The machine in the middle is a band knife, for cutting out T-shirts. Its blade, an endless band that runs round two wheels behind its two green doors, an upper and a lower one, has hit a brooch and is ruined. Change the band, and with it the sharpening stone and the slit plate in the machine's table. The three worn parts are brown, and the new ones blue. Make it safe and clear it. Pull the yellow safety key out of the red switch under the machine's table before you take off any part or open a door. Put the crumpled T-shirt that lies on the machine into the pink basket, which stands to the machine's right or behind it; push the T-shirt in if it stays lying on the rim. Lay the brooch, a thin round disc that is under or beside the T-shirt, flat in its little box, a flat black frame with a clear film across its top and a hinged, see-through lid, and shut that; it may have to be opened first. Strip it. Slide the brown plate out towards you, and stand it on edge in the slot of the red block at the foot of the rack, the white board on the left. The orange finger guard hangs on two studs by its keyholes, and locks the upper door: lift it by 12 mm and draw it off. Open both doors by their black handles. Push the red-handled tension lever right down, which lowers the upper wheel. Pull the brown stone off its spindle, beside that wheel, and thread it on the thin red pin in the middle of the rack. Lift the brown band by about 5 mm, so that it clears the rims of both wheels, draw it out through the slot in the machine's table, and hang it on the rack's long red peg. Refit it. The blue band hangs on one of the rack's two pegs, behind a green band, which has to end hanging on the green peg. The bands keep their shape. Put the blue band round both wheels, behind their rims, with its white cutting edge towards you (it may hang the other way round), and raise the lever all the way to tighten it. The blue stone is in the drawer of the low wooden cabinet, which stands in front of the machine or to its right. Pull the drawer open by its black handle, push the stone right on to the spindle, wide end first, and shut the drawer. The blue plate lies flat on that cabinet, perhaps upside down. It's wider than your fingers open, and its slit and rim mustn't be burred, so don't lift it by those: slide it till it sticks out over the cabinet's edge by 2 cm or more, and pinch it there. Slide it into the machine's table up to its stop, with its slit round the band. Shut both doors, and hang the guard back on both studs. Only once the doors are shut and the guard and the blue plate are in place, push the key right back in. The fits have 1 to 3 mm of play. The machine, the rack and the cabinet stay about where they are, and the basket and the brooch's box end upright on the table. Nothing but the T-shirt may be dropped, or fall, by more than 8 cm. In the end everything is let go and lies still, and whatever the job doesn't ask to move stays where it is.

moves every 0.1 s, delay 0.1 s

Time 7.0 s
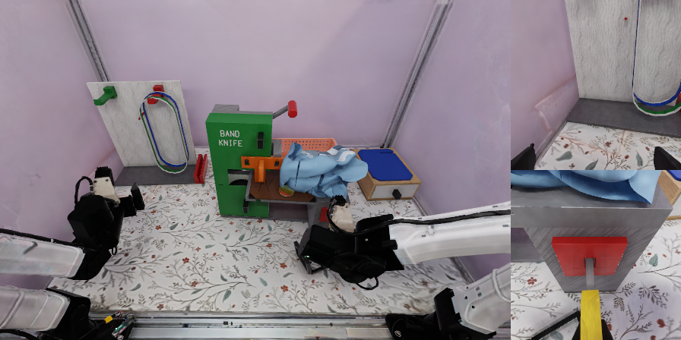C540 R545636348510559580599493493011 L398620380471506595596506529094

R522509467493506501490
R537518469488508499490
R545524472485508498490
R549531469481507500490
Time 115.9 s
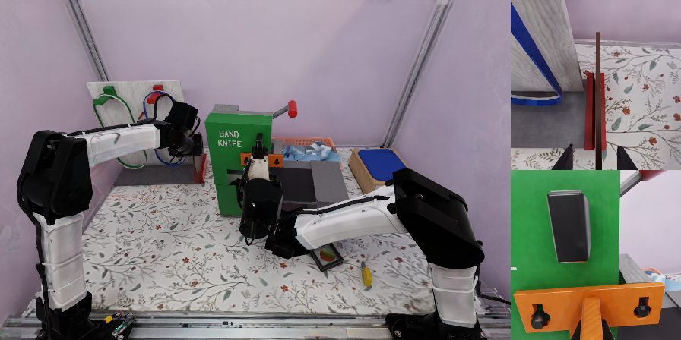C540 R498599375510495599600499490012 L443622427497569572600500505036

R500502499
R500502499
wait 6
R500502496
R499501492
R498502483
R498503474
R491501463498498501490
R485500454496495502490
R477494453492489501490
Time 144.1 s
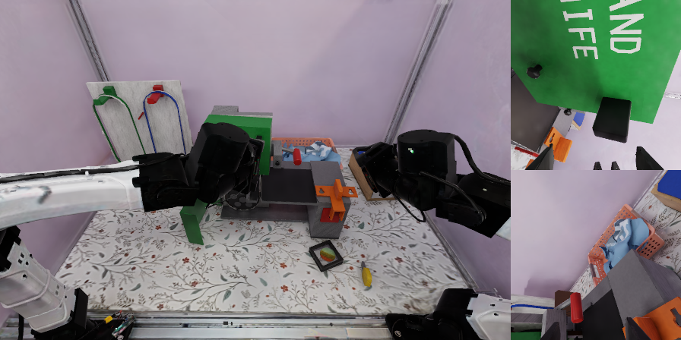C540 R557586368483531593557580484050 L499580365545532584516405527066

L499493518502494496500
L499493517502495496500
L500492516502496497500
L500493518502496497500
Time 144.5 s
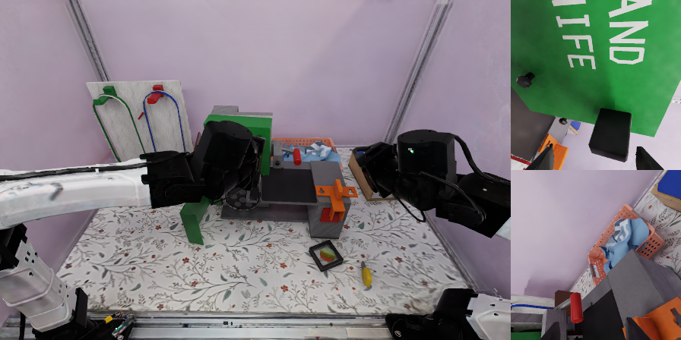C540 R557586368483531593557580484050 L500581368543531585515405527066

L501495518502496497500
L501495515502496497500
L500494512502496497500
L499492510502497497500
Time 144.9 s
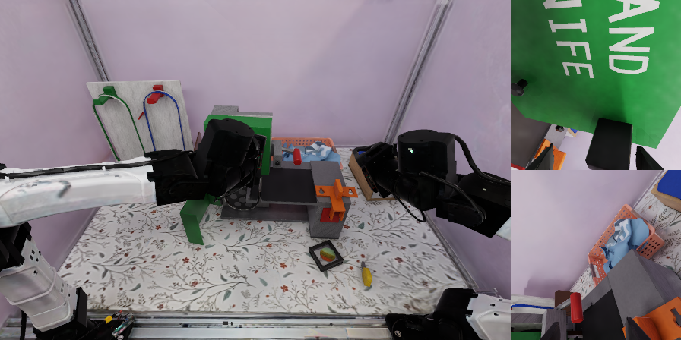C540 R557586368483531593557580484050 L501581371543531585514405527066

L498491510502497497500
L498492509502497497495
L497492510502496498495
L497493509502496498494
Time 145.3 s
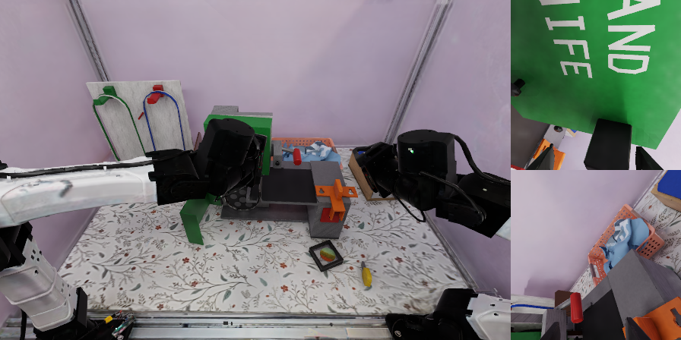C540 R557586368483531593557580484050 L501581371543530585513405527064

L498496506502497499494
L498499503501498500494
L498501502501498501494
L498502501500499501494
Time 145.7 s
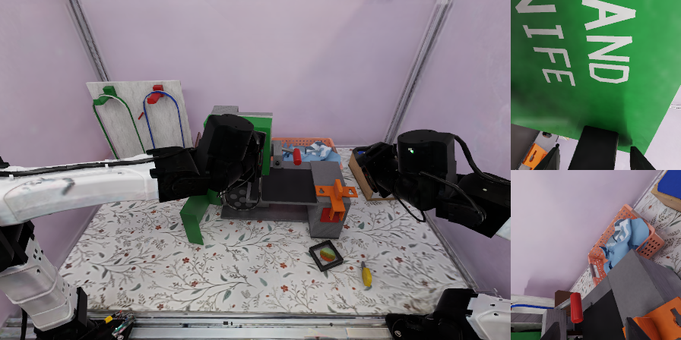C540 R557586368483531593557580484050 L501579373542528586511404526056

L499502500500499501494
L499502500500500500494
L499502500500500500494
L500502499500500500494
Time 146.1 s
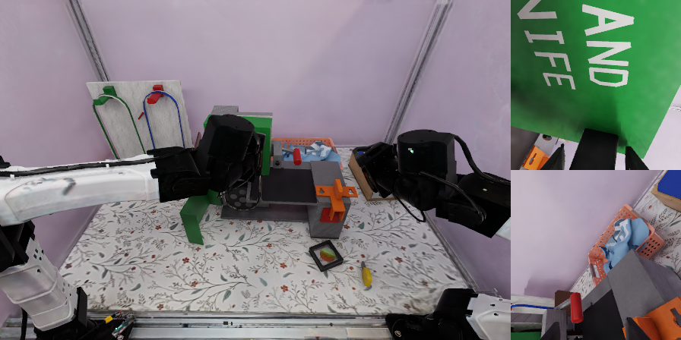C540 R557586368483531593557580484050 L500579373541527587511404525048

L500502499499500501494
L499503499499500501494
L500502499499500501494
L500503499499500501494
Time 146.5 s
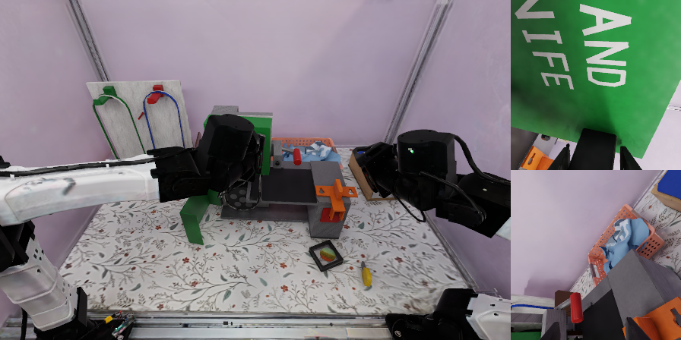C540 R557586368483531593557580484050 L500579373541527587511404525040

L500502499499500501494
L500503499499500501494
L500502499500500500494
L500501499500500500494
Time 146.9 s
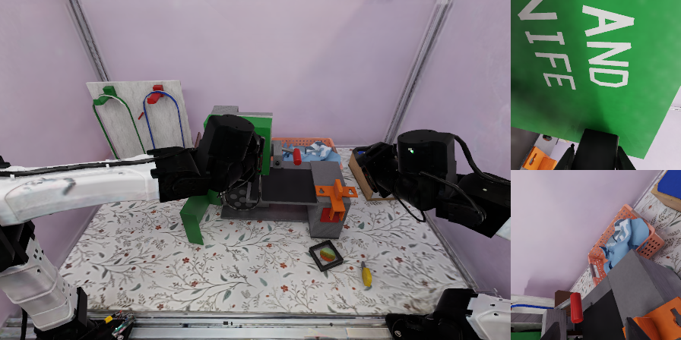C540 R557586368483531593557580484050 L500579373541528587511404525034

L500501500500500500495
L500501500500500500495
L500501500500500500507
hold
hold
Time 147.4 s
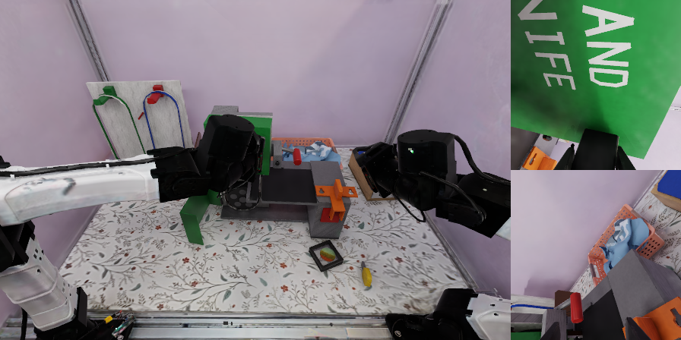C540 R557586368483531593557580484050 L500579373541528587511404525034

hold
L496501494499504500500
L491501488499507501500
L483501480498512501500
L476502472497517502500
L468502468496521503500
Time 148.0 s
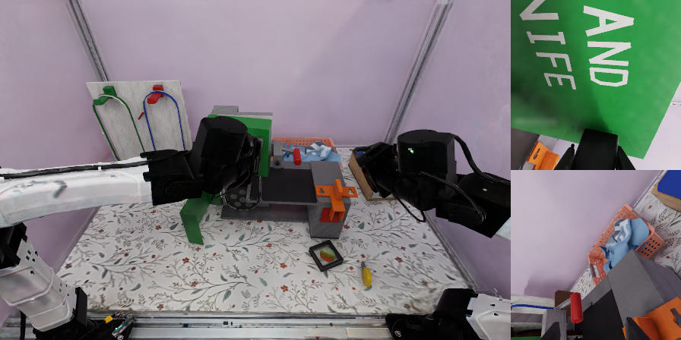C540 R557586368483531593557580484050 L499579371546527585512404524034

L462502467496523504500
L469502475496518504500
L465502478496518504500
L461502480497519504500
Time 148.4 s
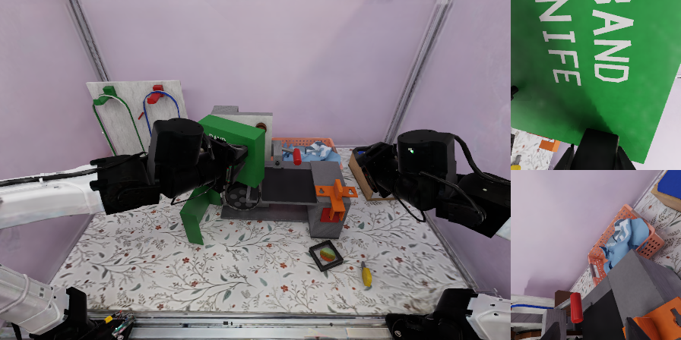C540 R557586368483531593557580484050 L490579362561530573519405523034

L465502483497517504500
L459502484497518505500
L456502488497518505500
L462502491498515504500
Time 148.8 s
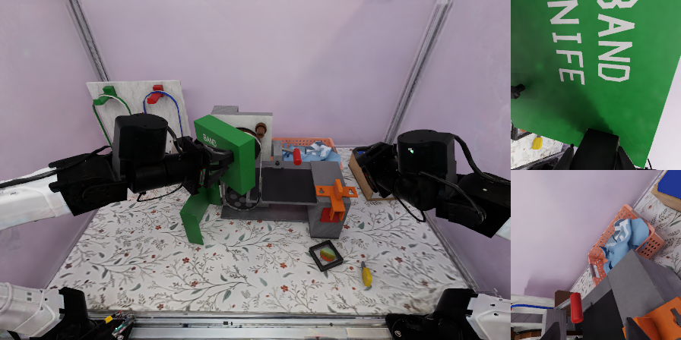C540 R557586368483531593557580484050 L482579357573533560525406522035

L456502494499516505500
L454502498499516505500
L460502499499513504500
L456502504499513505500
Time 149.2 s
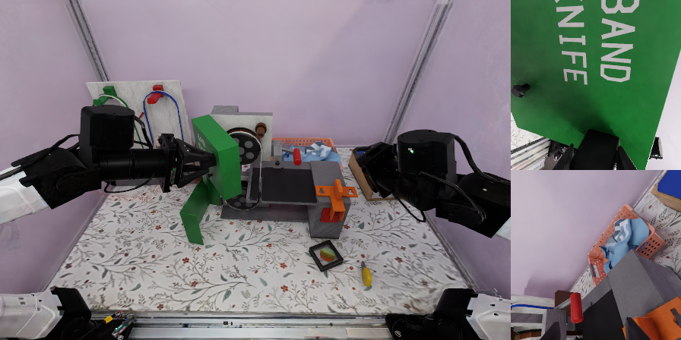C540 R557586368483531593557580484050 L471579355583536543532407517035

L455502508499513506500
L461502508498511505500
L464502511498511505507
L469502513499510505500
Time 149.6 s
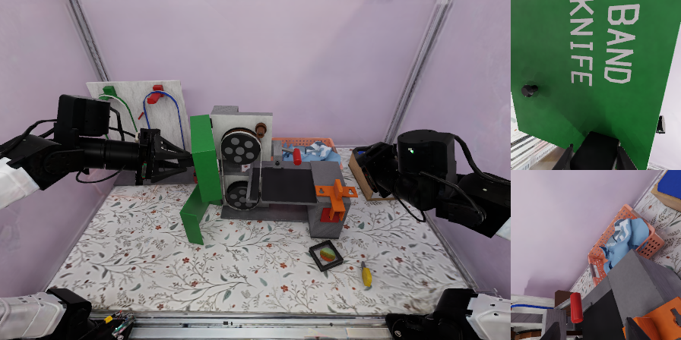C540 R557586368483531593557580484050 L460579356588538529536408512035

L469502515499509505500
L472502515500507505500
L480502512500503504500
L482502512500501504500
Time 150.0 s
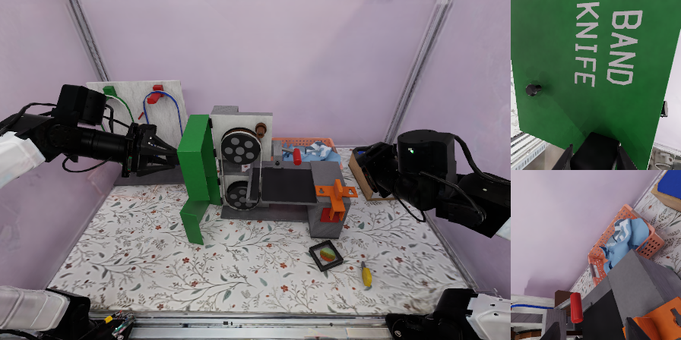C540 R557586368483531593557580484050 L454579358590540517539408508036

L483502513500500504500
L482502513500500504500
L483502514500500504500
L483502514500499504500
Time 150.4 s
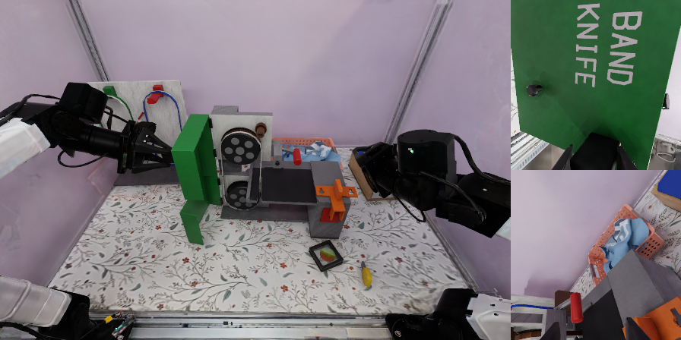C540 R557586368483531593557580484050 L451579359591540511540408505036

L483502515500499504500
L483502515500498504500
L485502513500497504500
L488502512500496504500
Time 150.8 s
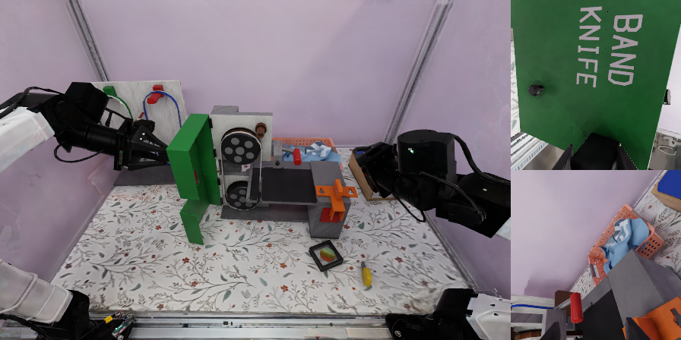C540 R557586368483531593557580484050 L449579361591541507541409504036

L490502510500496504500
L491502510500495503500
L491502510500495503500
L492502510500495503500
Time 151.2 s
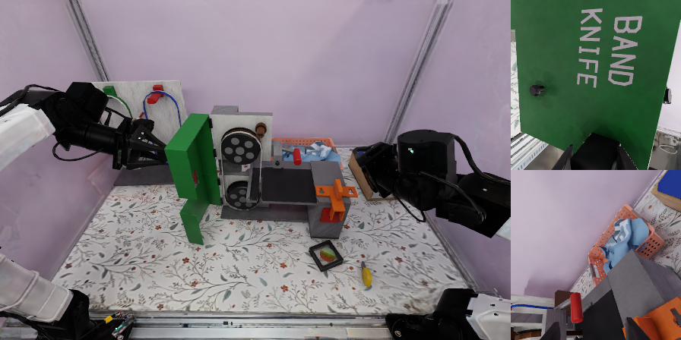C540 R557586368483531593557580484049 L448579361591541507541409503036

L492502509500495503500
L494502508500496503500
L497501506500497502500
L499501504
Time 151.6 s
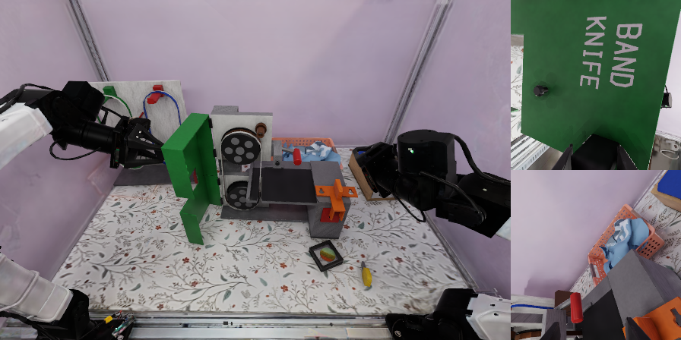C540 R557586368483531593557580484049 L446579363590542510542409504036

L500502504
L500501503
L500502503
L500502503
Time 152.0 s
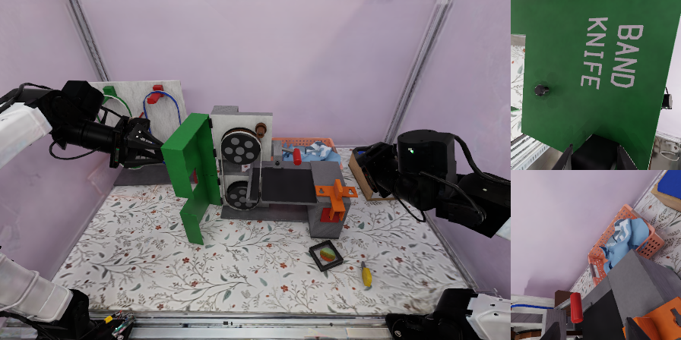C540 R557586368483531593557580484050 L446579363590543510543410505036

L500502503
L500502503
L500501503
L500501503
L500502503
L500501503501500501531
L500501503501500501531
L502500500501501500522
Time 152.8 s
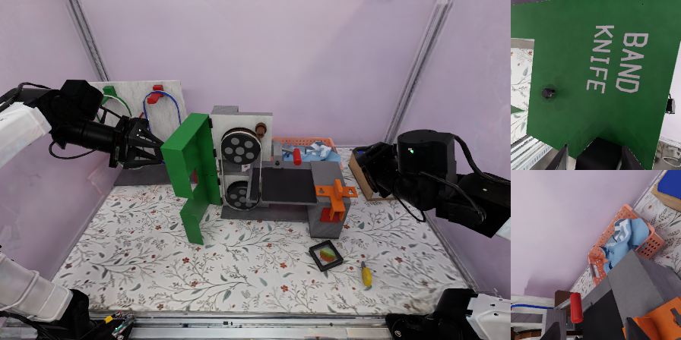C540 R557586368483531593557580484049 L444581365587547514546412507054

L508493491501505495500
L510488486501506493500
L509489486501506493500
L509489487501506493500
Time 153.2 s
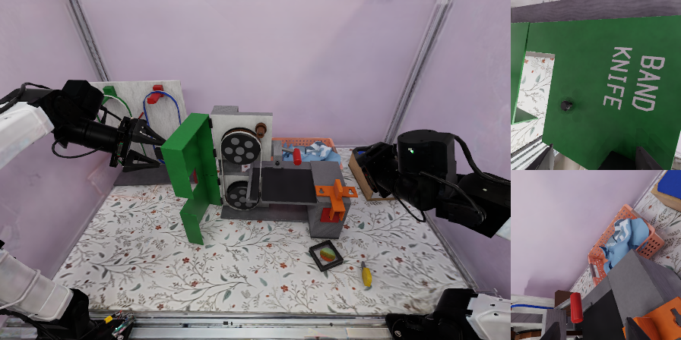C540 R557586368483531593557580484049 L443583368585550516549413509066

L497490489501505494500
L484492493501504495500
L473495497504502499500
L467497503508501502500
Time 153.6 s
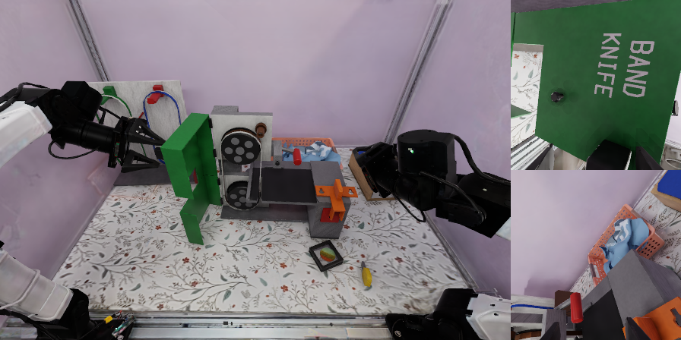C540 R557586368483531593557580484049 L442581365588546514546411505066

L474503508514502506500
L480508511518504508500
L483511523520502508500
L480513536522499508500
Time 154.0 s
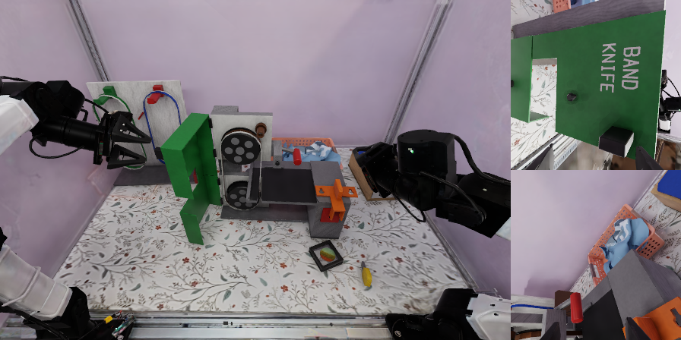C540 R557586368483531593557580484049 L435580367586547519549413492066

L480514539519497506500
L483511543520496507494
L487507545520496508494
L490499544523496511495
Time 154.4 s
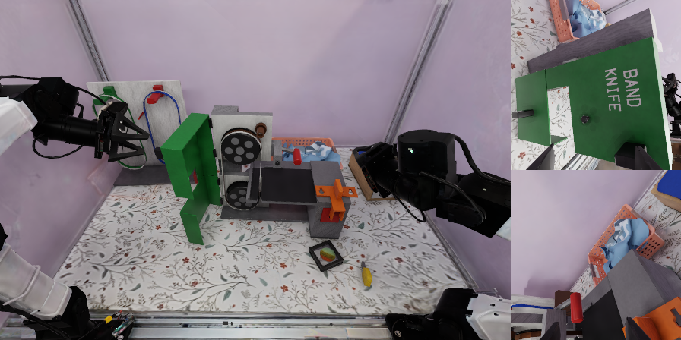C540 R557586368483531593557580484049 L432580375584545529553418476063

L493495542525496513500
L496491539525496514500
L500487537526497516500
L504483534527497517500
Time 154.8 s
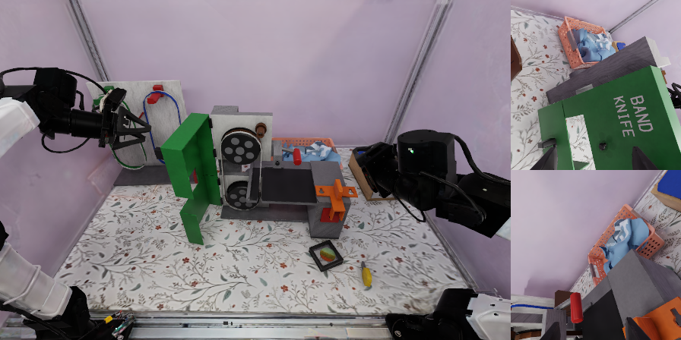C540 R557586368483531593557580484049 L430578384579546541560430461060

L505481533528497518500
L506481532528496518500
L507480531528496519500
L508477530528495519500
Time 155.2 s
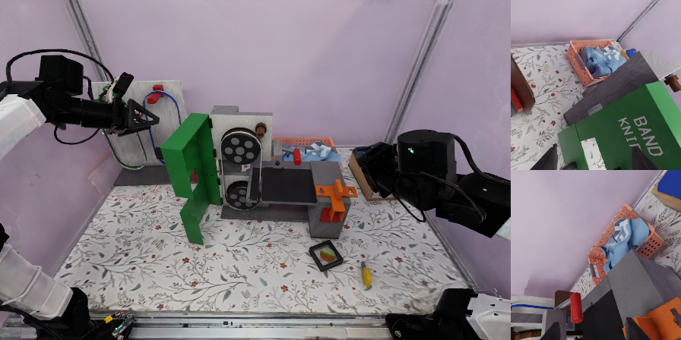C540 R557586368483531593557580484049 L434574390573546550568450447060

L509475529529495519500
L510475528529494519500
L511476528529493518500
L513474527529493518495
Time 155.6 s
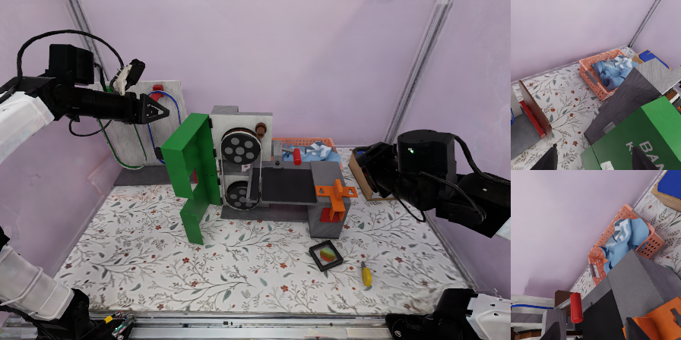C540 R557586368483531593557580484049 L440570394566544560574474438060

L515471526530492518495
L516469525530491518500
L518469524531491518500
L520469522530490517500
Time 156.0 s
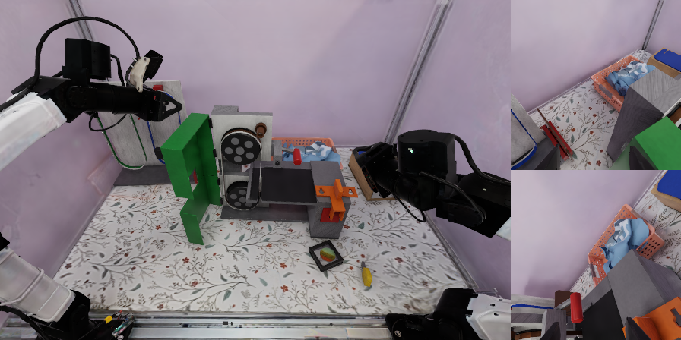C540 R557586368483531593557580484049 L447566397560540569576497435056

L521471521530489517500
L524473518529488517500
L526476517528487517500
L528481514527486518500
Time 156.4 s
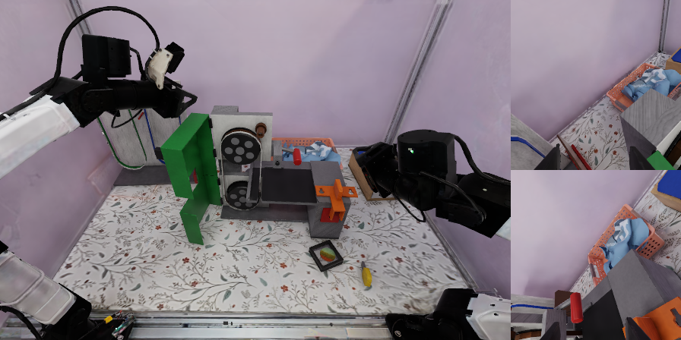C540 R557586368483531593557580484049 L458559398553530579575528440056

L530485511526486518500
L530489506525485518500
L530493502524484517500
L519498504518485513500
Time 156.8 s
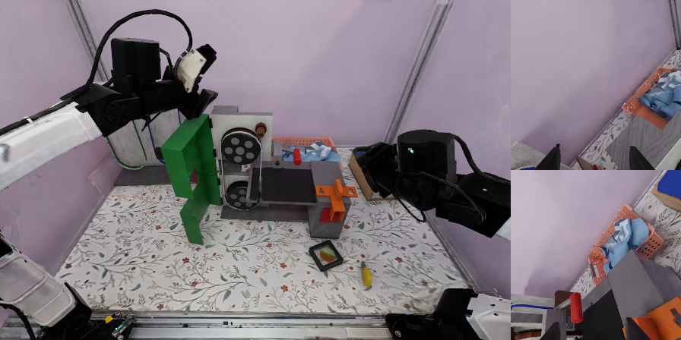C540 R557586368483531593557580484049 L471555396547519586569553451056

L518504501516485514500
L518506498515484514500
L518507496513485513500
L524511489512486514500
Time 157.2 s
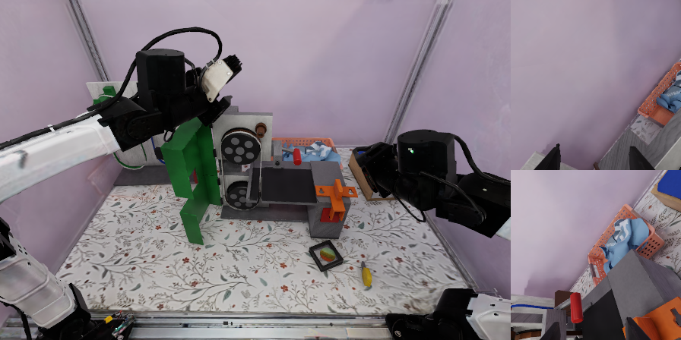C540 R557586368483531593557580484049 L480555392539511591564568464056

L521515487512486514500
L518516487511485514500
L518519482510485515500
L517519481510485515500
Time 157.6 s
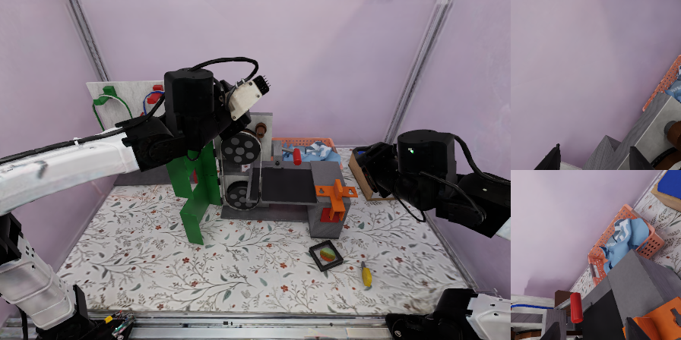C540 R557586368483531593557580484049 L490558385534507594554580475056

L515521480509485515500
L513525478508485516500
L512527477508485517500
L509527477507486517500
